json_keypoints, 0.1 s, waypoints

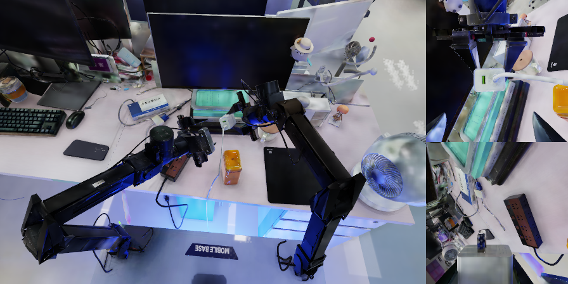R 404 -25 243, 34 65 -68, -59 -42 -69, 43. L 323 46 268, 70 -69 -20, -59 -40 -70, 75. Camera -132 6 877, 57 3 -82, 9 -100 3
{"right": {"points": [364.0, -103.2, 324.0, 422.9, -11.6, 264.7, 386.0, -37.9, 220.9]}, "left": {"points": [238.8, 128.1, 291.7, 294.7, 26.5, 234.9, 350.7, 64.6, 301.7]}}

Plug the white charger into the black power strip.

{"right": {"points": [364.5, -102.8, 323.8, 410.4, -20.2, 249.2, 398.8, -28.7, 235.3]}, "left": {"points": [263.3, 102.2, 284.5, 320.6, 1.0, 228.8, 375.5, 39.5, 295.3]}}
